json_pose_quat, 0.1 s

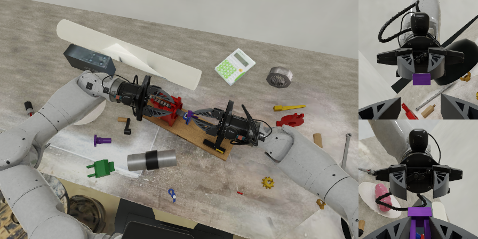R 419 -14 261, 13 99 -5, 78 -7 63, 15. L 428 78 262, -12 -99 5, -78 6 -62, 41. Camera 105 -29 965, 38 9 -92, 23 -97 0
{"right": {"position": [0.419, -0.014, 0.261], "rotation": [0.258, -0.354, -0.632, -0.639], "gripper": 0.015}, "left": {"position": [0.428, 0.078, 0.262], "rotation": [0.351, 0.262, -0.639, 0.633], "gripper": 0.041}}

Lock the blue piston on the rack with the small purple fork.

{"right": {"rotation": [0.258, -0.354, -0.632, -0.640], "gripper": 0.000}, "left": {"position": [0.425, 0.051, 0.263], "rotation": [0.353, 0.262, -0.638, 0.632], "gripper": 0.039}}
